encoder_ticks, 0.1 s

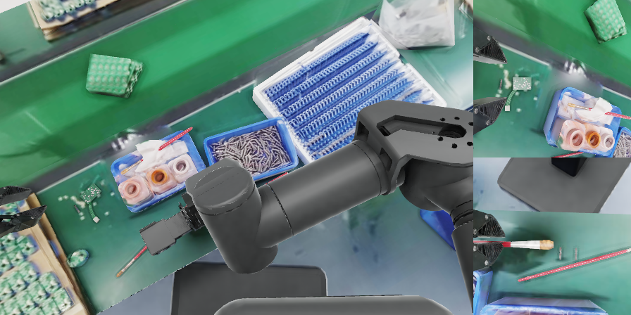R joints -77 -2 101 -118 -23 82 46, 238 113 104, -3 5 -100, 82 57 0, 7. L joints 52 36 53 -129 3 40 -71, 230 478 157, 39 -31 -87, -61 -79 0, 46. Camera 161 56 854, 27 2 -96, 8 -100 0
1176,2029,3200,710,1783,2979,2567,7,2635,2456,2653,584,2084,2499,1239,46

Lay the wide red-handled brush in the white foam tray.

1158,1963,3208,676,1784,2939,2570,0,2635,2456,2653,584,2084,2499,1239,46
